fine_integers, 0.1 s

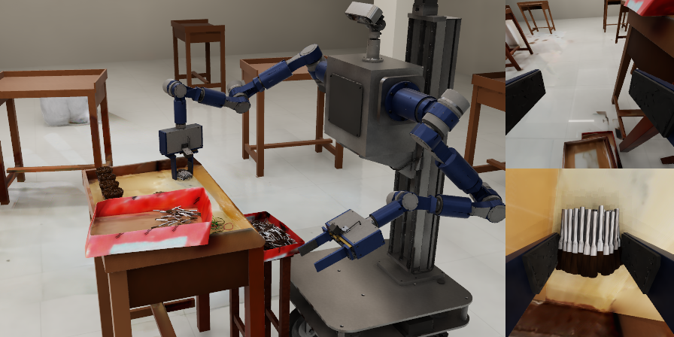R 545 -339 13, 1 1 -100, 95 32 1, 59. L 386 408 28, 93 2 -37, 0 -100 -4, 86. Camera 984 1616 759, -32 -88 -34, -94 34 0
54512,-33923,1315,18326,25496,189,5926,38606,40767,2771,-25702,319,-17435,8600

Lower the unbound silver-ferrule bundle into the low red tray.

54358,-33839,1882,18317,25500,166,1874,38607,40769,2781,-25709,327,-17425,8600
